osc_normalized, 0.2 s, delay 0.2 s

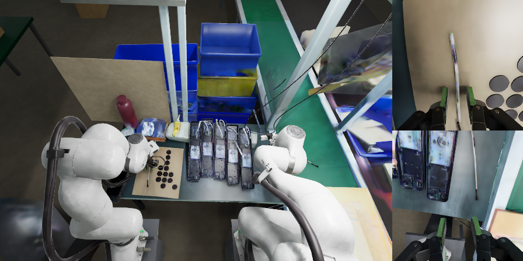R 293 -384 202, 2 0 -100, 20 -98 0, 38. L 361 256 10, 0 0 -100, -4 -100 0, 26. Camera -140 -10 1197, 54 -1 -84, 0 -100 1

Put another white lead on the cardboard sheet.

[0.088, -0.036, -0.247, -0.005, 0.003, 0.020, 0.11, -0.003, 0.022, 0.218, 0.000, 0.000, 0.000, 0.38]
